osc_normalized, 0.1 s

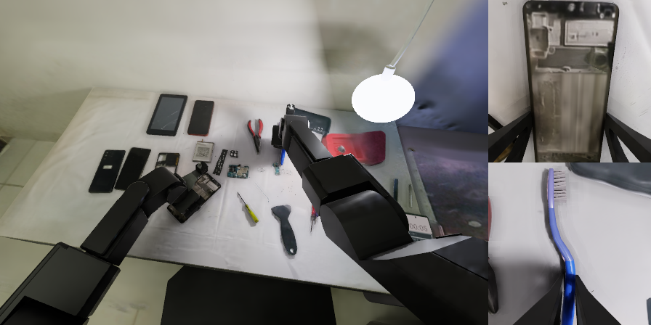R 659 -117 16, 30 -2 -95, -11 -99 -1, 12. L 452 188 14, 14 -12 -98, -67 -75 0, 73. Base. Camera 218 23 644, 50 0 -86, 1 -100 1

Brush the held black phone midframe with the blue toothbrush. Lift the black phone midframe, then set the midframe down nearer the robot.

[0.000, 0.000, 0.000, 0.000, 0.000, 0.000, 1.00, 0.000, 0.000, 0.000, 0.000, 0.000, 0.000, -0.27, 0.000, 0.000, 0.000]
